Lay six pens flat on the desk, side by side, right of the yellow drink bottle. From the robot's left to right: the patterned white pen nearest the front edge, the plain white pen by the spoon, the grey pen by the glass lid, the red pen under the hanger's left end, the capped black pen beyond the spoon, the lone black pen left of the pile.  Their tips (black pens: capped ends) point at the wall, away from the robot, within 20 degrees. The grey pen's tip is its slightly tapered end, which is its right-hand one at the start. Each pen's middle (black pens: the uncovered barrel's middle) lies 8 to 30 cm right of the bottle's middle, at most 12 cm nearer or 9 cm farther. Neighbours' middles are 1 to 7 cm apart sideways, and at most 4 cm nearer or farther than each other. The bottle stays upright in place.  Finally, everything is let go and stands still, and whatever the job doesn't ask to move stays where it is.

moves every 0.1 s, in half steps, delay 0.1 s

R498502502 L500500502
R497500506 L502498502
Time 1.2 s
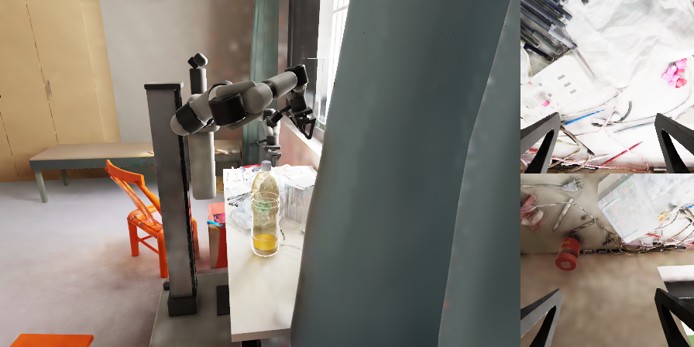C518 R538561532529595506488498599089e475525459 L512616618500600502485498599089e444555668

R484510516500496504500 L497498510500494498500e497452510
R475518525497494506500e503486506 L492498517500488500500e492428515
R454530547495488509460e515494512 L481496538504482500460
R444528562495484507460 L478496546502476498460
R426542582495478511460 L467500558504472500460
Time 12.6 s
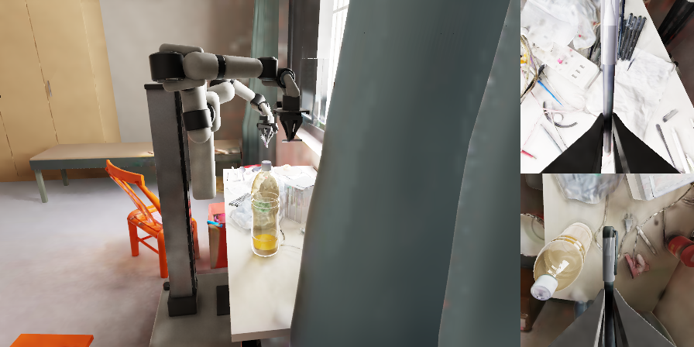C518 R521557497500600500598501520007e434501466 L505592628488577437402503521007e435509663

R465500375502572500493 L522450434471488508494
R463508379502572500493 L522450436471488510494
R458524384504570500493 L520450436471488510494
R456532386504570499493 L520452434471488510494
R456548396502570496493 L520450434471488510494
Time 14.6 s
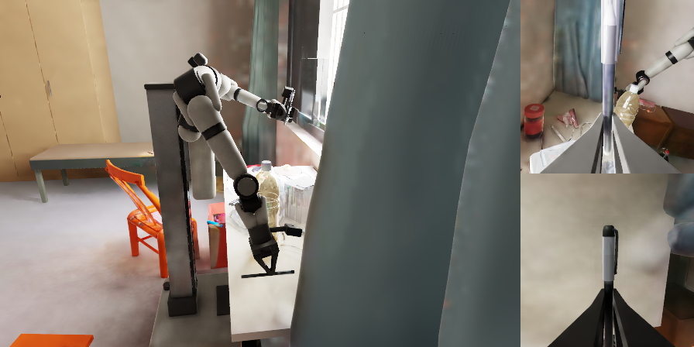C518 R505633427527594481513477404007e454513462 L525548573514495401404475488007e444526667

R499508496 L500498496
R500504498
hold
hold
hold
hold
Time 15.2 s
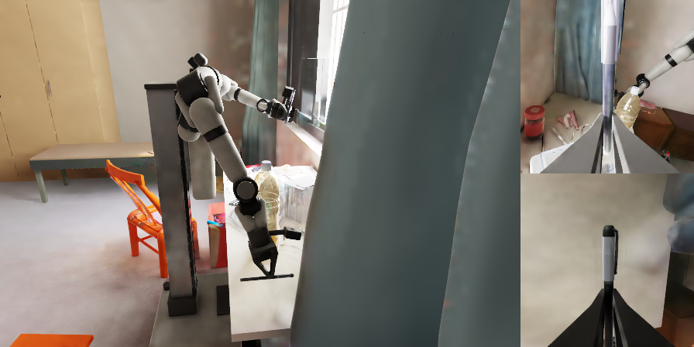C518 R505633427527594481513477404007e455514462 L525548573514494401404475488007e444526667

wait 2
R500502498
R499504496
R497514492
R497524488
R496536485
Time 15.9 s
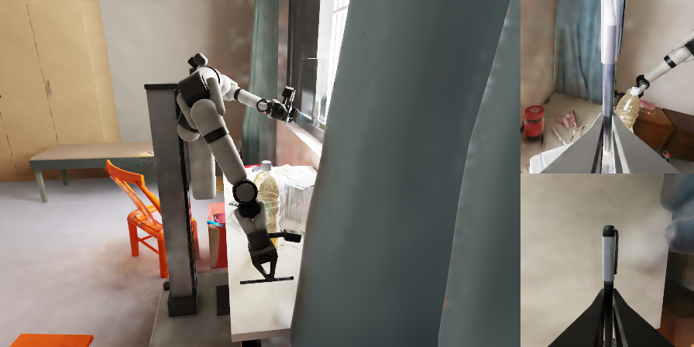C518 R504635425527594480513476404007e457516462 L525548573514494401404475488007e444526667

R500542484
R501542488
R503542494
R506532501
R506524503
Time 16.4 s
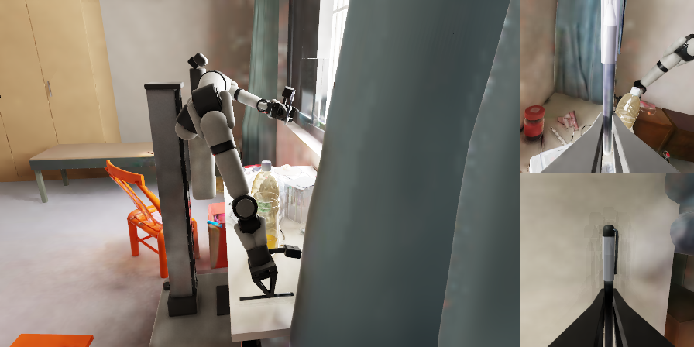C518 R505644420527594479512475404007e464522462 L525548573514494401404475488007e444526667

R503514504
R501508504
R501504504
R501502504
R501500504504498500514
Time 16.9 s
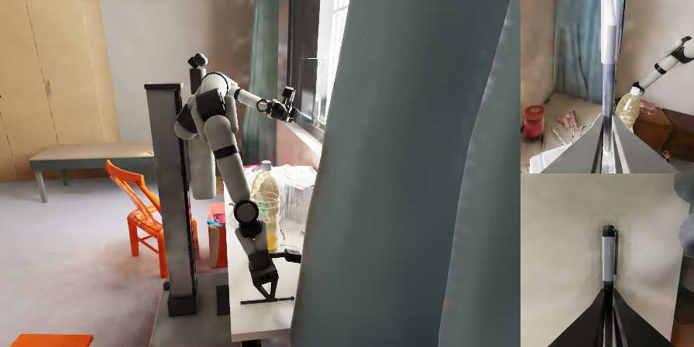C518 R505647420526594479513475404007e466525462 L525548573514494401404475488007e444526667

R501500504504498500508
R502500502502500500506
hold
hold
hold
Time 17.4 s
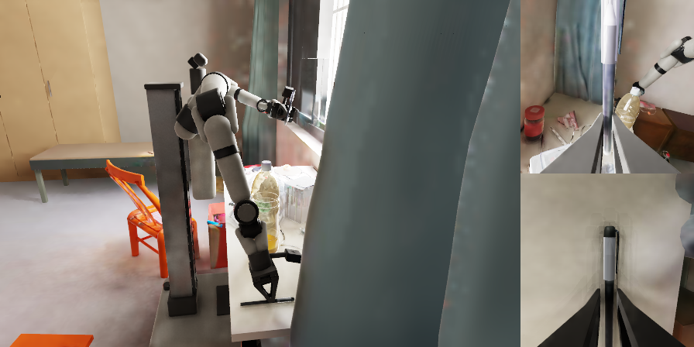C518 R505647420526594480513476404015e466525462 L525548573514494401404475488007e444526667

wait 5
R500498502
R500496500
R496484503
R493474507502498502500
R489446511505498505500
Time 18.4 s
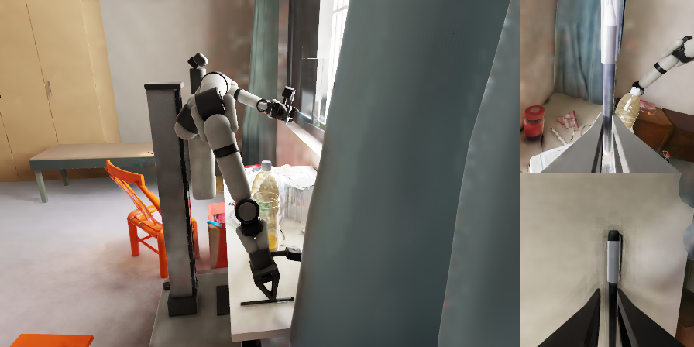C518 R506645423527595482513478403015e462521462 L525548573514494401404475488007e444526667

R482426512507498509500
R484394518511498511500
R485376522514498514500
R487358527518498514500
R488354531521496513500
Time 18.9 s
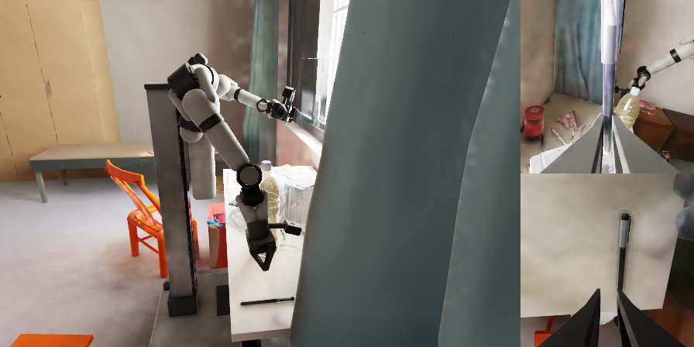C518 R500620430512599496517494402015e445509464 L525548573514494401404475488007e444526667

R497350540521494507500
R495356542522492505500
R502360549522488499500
R506364553521488494500
R510374566522484489500e448490516
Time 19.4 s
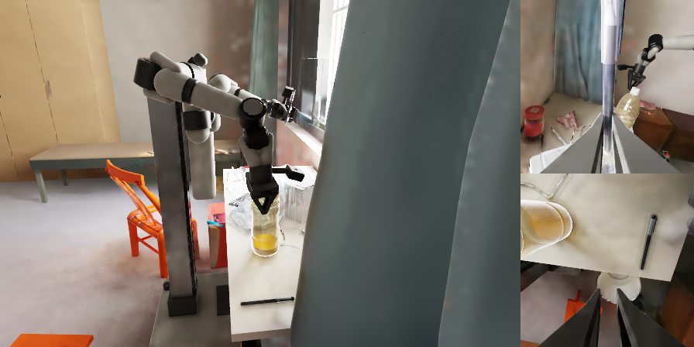C518 R500584443507598519525516405015e425505467 L525548573514494401404475488007e444526667

R516382570524482485500e458488515
R510412584528480487500
R513426594530480486500
R528430614533476478500
R535438627535474474500
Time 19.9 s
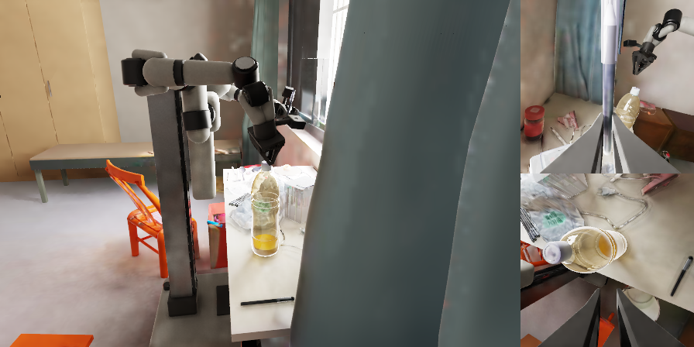C518 R507559467517587546546534418015e418504469 L525548573514494401404475488007e444526667

R534454635539472477517
R538462638539470475517
R541470640539470475510
R539472642539470475500
R539476644540470473500
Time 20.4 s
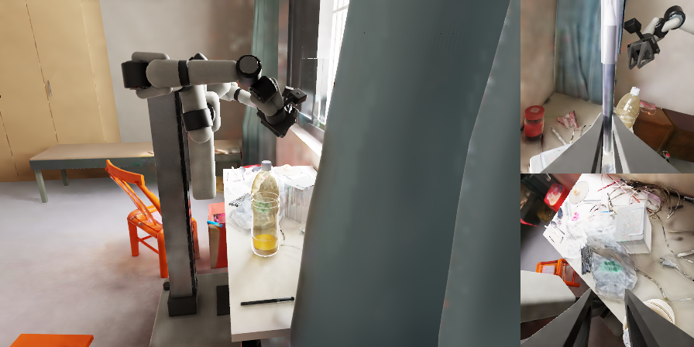C518 R516548503516559579573547450031e422505468 L525548573514494401404475488007e444526667

R537480644542470473500
R537484644541470477500
R537486644541468477500
R533488643541468477500
R529492641539470481500
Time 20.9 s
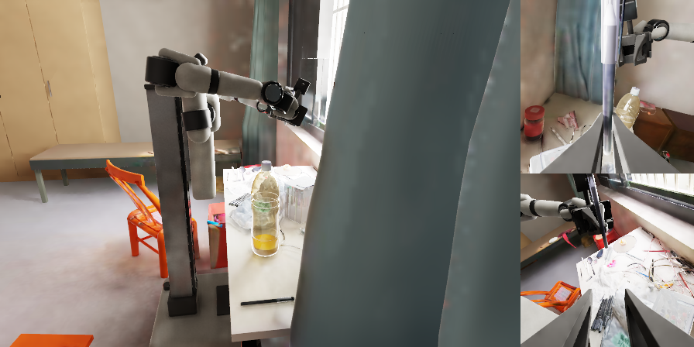C518 R524541536504525597591538487031e437503466 L525548573514494401404475488007e444526667

R523496628532476486500
R518496617526480487500
R514498596517488490500e590532503
R508502584511494495500e574532503
R496512564504496500500
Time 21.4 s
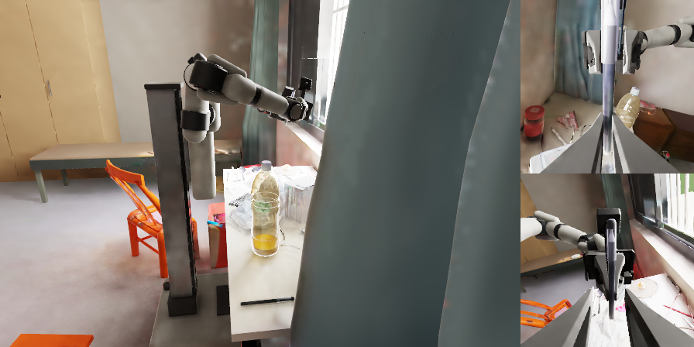C518 R529536568487500599596525512031e464507467 L525548573514494401404475488007e444526667

R494514550
R496506536
R495502528
R498504514
R499502510
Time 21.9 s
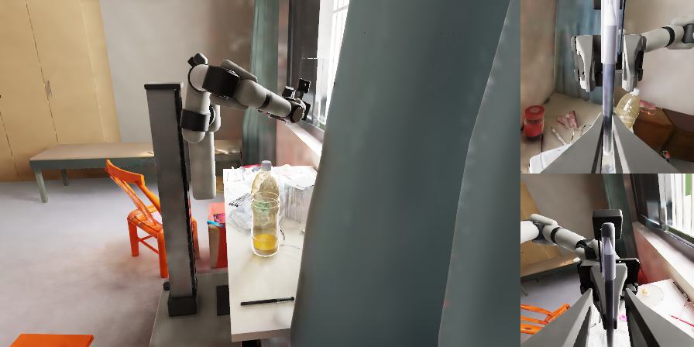C518 R528538575486499599595527513031e471510468 L525548573514494401404475488007e444526667

R500502504
R500504502
R500504502498502498469
R500504502498502498469
R500504500498500498483
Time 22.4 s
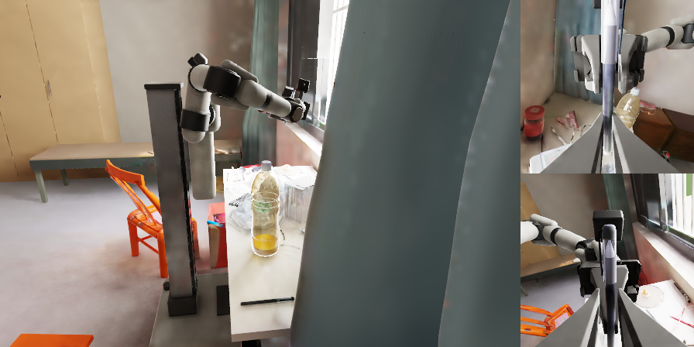C518 R528538576487499599595527513012e471510468 L525548573514494401404475488007e444526667

R498504500500500498493
R500504500498500498493
R500502500498500498493
hold
hold
R500504500
R500504500
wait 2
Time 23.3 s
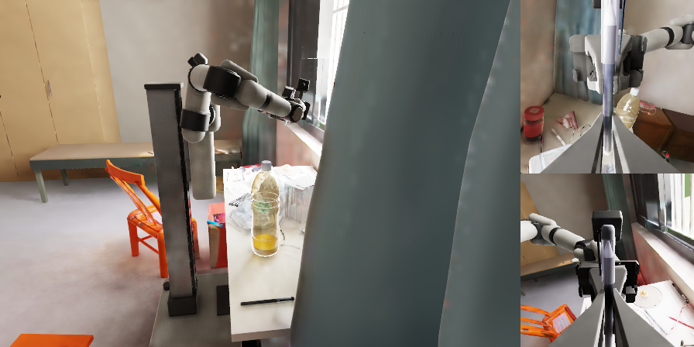C518 R528538576487499599596526513007e471510468 L525548572514494401404475488007e444526667

L500502500500500502518
L500502500500500502518
L500500500500500500515
hold
hold
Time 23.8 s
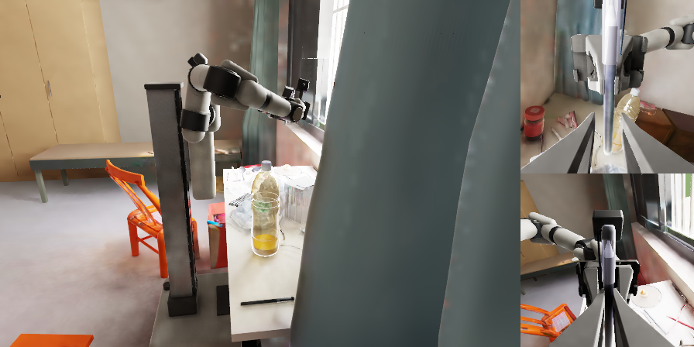C518 R528538576487500599596525513007e470509468 L525548572515494401404475487024e444526667

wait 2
R500500498 L500500502
hold
R500500484500502502493 L499500510
R500502470498502502493 L498502516
R497506439491506507493 L500512530508500501500
R496508419485512508493 L507522543514498504500e485468492
R489508390478518513493 L512538554524498505500
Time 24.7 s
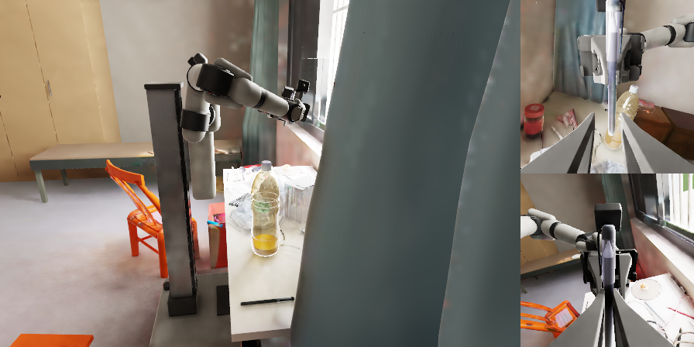C518 R527540566490505599595530508007e461507466 L526550577515497401404473487024e443524666

R483508375472522517493 L515544554532500504500
R477512358466526518493 L521554557540500505500
R472512353461528519493 L523564559545498508500
R470514349461530521493 L523566557545498508500
R470512349461532521493 L525566556545498508500
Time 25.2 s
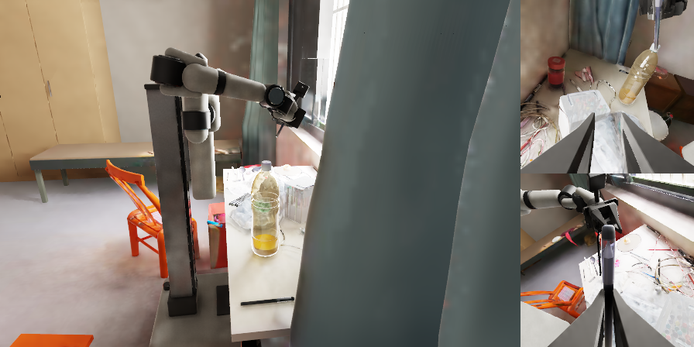C518 R522545536505533594588544480007e436503465 L529564590515528405406473477024e442520666

R472512347459532519493 L528568554545498508500
R470514349459530521493 L528566554545500508500
R468518351461530521493e455488521 L530564552545500508500
R466522353463530522493e465482520 L528564552545498508500
R460540354462532528493 L526564550543500507500
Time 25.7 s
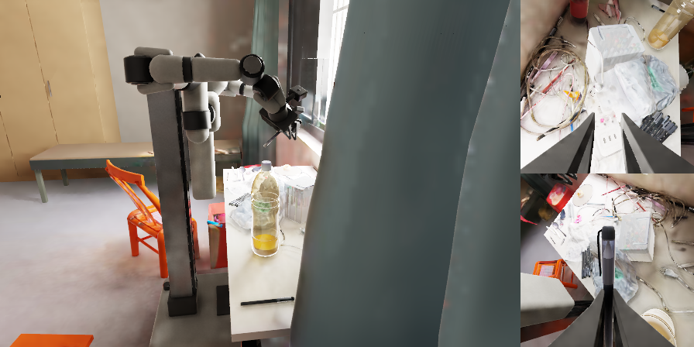C518 R514549494519570569568541439007e419502469 L536585606512569428409478464024e449524665

R457544356464532528493 L528564552543500507500
R465540361463528522493 L528566552545500508500
R462552364463530524493 L524568547545500510500
R464572381467528524493 L523566545543498509500
R467582389467526520493 L525564545541498509500
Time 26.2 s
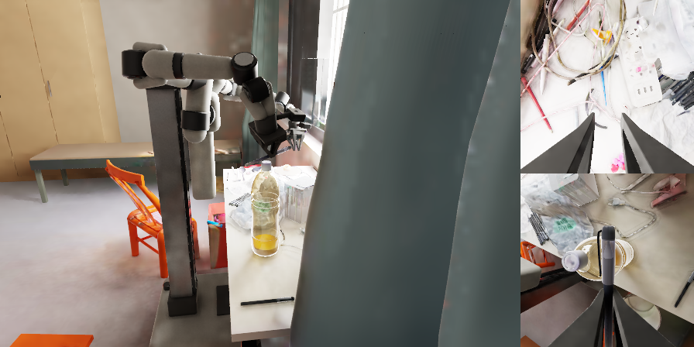C518 R505563460515592537541529413007e419499471 L543603621507593463411489456024e460531662

R469604406470524518493 L523564541537500509500
R474616416472522517493 L522564537533500508500
R486628436476516515493 L516562530526500505500
R494634447480514512493 L515560526520500504500
R501640458483512508493 L511560524514498504500
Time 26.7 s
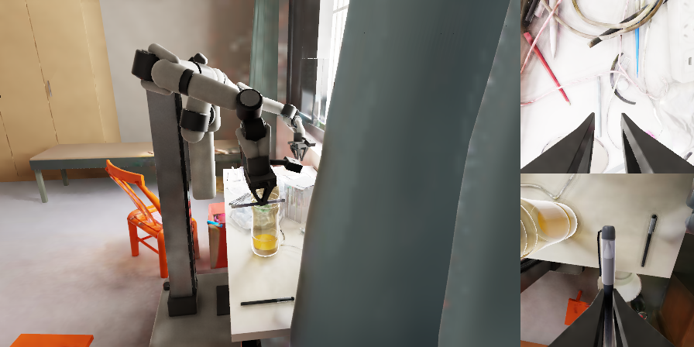C518 R499593439506599511521509403007e430501467 L548619631502599489411497454024e470538657

R505644462483510504493 L506564519510498503500
R512642469484508502493 L502566516508500503500
R515642474486506500493 L504564517508500503500
R517626480490504499493 L504556513506500503500
R510614485492504499493 L503548506504502502500e507538491
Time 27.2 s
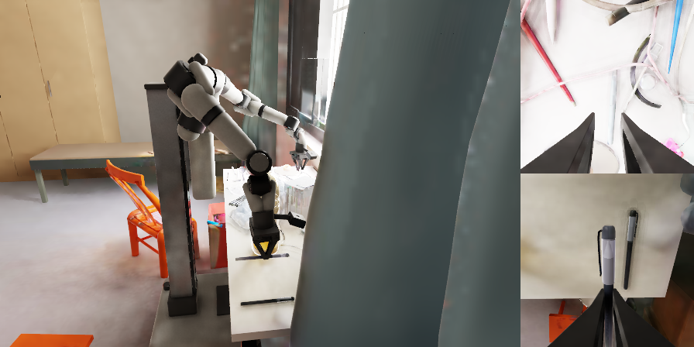C518 R502624430507600497515496401007e449509462 L550632636500600497412499452024e474544654

R505584489492504499493 L503536504e505532495
R501562494494502501493 L500528502502500502500
R502534496 L501514504
R503516494 L502504500
R502504496
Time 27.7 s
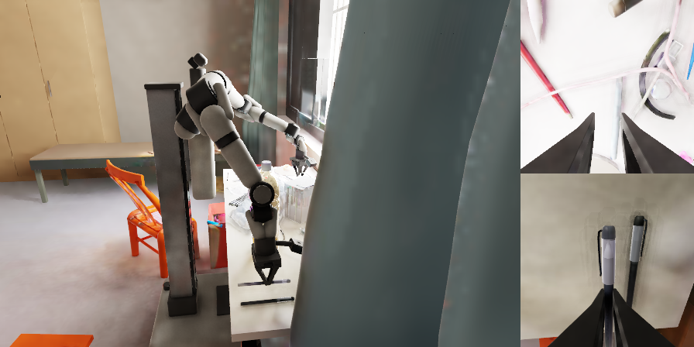C518 R503640428506599492515491402007e461519461 L550640637499600500412499453024e475550653

R502502496
hold
hold
hold
hold
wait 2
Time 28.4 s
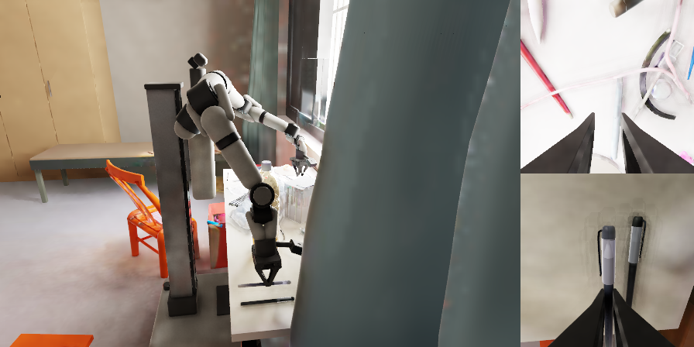C518 R503640428507599492514491401007e462520461 L550640637499600500412499453024e475550653

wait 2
L500502500
R500504500 L498504500
R502512500 L490512501
R502518500 L484522500
R502526500500500498493 L480534502
R500528498 L480540502
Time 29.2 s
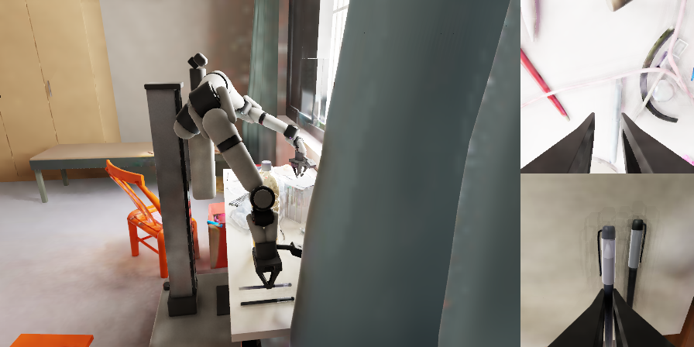C518 R504643427508599492514491401007e463522461 L548643638499600500412499452024e475552653

R498526498 L488536501
R500520500 L494528499
R502512502 L500514502
R500506502 L502506496
L502502496
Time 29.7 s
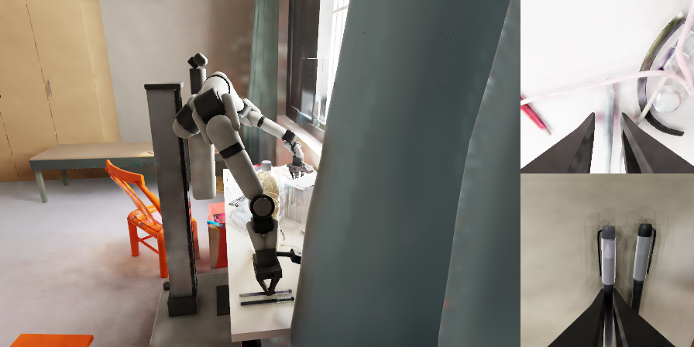C518 R504648427508599492514491401007e465525460 L546649638498600500412499452024e474554653

hold
R500500500500502500514
R500500500500500500508
R498500500500500500506
hold
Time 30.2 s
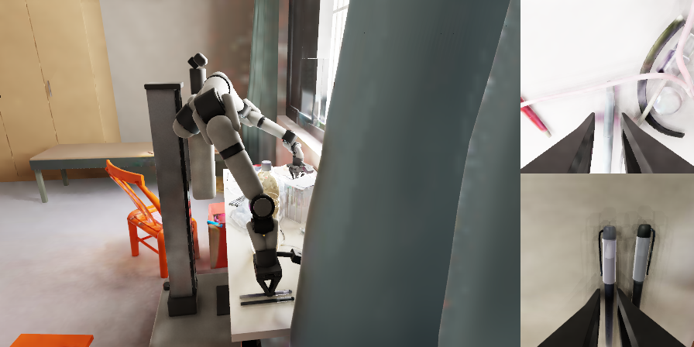C518 R504648427508599492513491401016e466525460 L546649638499600500412499452024e474555653

hold
hold
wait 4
R500498500 L500500500500500498476
R500496500 L500500500500502498476
R500484502 L500502502500500500490
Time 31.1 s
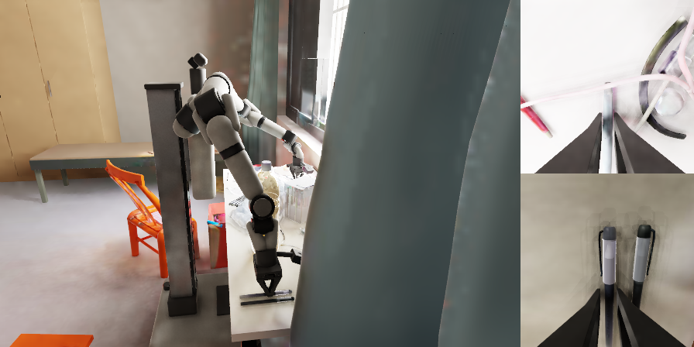C518 R504648427508599492513491401016e465524460 L546649638500600500412500452009e474555653

R499474506 L498502500500500500492
R495444505504498502500 L498500500500500500492
R489422505 L498500500500500502492
R489392511508498501500 L496498501
R488374519512498501500 L494496501
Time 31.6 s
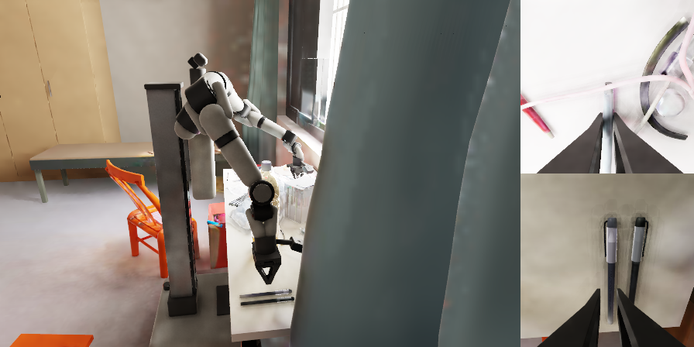C518 R502634431506600496515495401016e456515462 L547649638500600500412500453009e474554653

R485358520512496501500 L492484501
R485352524514496500500 L492474503
R494350532517494496500 L494450503498500500492
R496350536517492494500 L490436501496500500492
R501356544519488492500 L488414497492498499492
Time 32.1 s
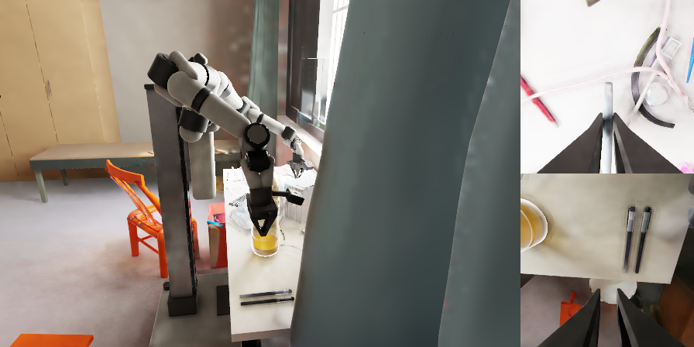C518 R499602438505600508519507402016e436503465 L546642636501600498411500454009e472551655

R506358551522486489500 L489402493488498501492
R511370562524484485500e444476529 L488390482482500498492
R513380572526484485500e454478527 L491382475476498495492
R513404588530482486500 L484384464468500494492
R517420605534478484500 L483388456462500495492
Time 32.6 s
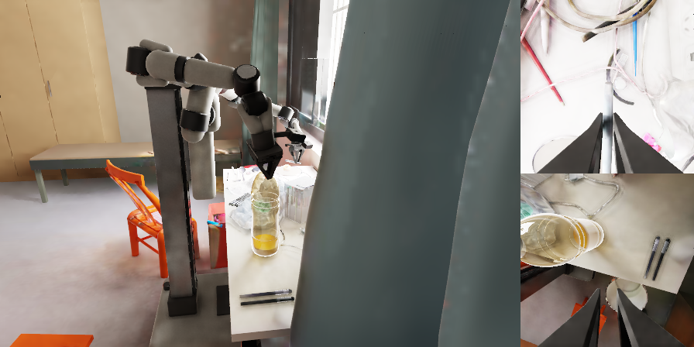C518 R503567455514594532536525410016e420498471 L544614628505597477411494455009e463536661

R529428624539474479500 L478394447456502495492
R534436631539472475500 L479396443455502492492e449472520
R535450641541470475516 L477398441453500492492e451474518
R536456648543468477516 L471408438450500494492
R538464650543468475510 L471410438450502494491
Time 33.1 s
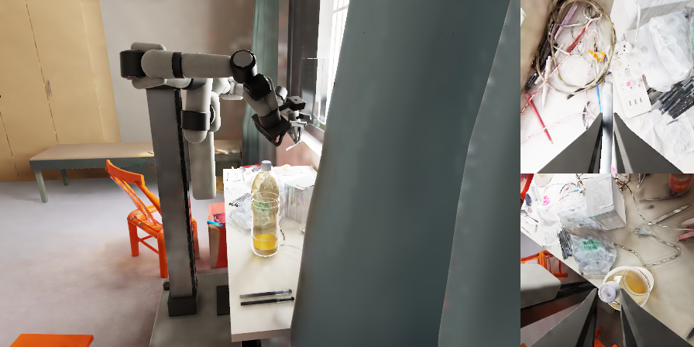C518 R511553485520575563559542431025e417500471 L541588613511581442409484461009e453528665

R538468648542468473500 L479400439453502492491
R536472648543468475500 L482398437453500492491
R536472650543466475500 L480398435453500492491
R534476649543466475500 L480398437453502492491
R532480649545466475500 L482398437451502490491
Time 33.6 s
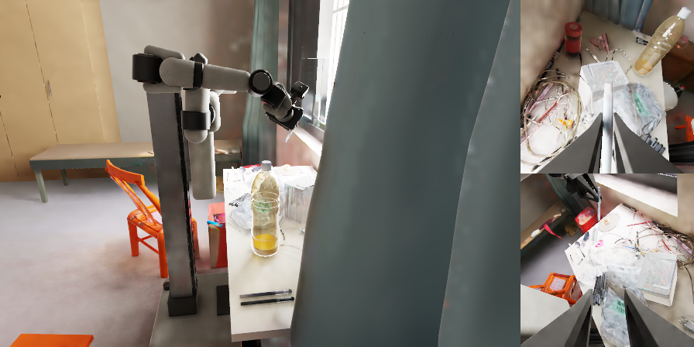C518 R522543526510537592587542474030e431502467 L535559593514542410407475474009e445521666

R529482645543468479500 L482400437451502490491
R527484642539470481500 L480404437453502492491
R522486630532474484500 L481420445460502495491
R516490617528478487500 L484428452464502496491
R510490598519486490500 L488448464472500499491
